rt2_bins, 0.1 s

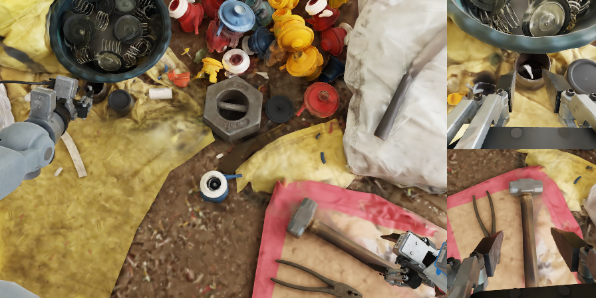R 260 -238 185, 16 50 -85, 95 -30 0, 59. L 485 473 74, 69 1 -72, 0 -100 -1, 32. Camera 115 43 1222, 26 6 -96, 23 -97 0

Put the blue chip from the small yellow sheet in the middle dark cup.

0 128 128 128 128 128 128 105 123 128 138 128 128 128 176
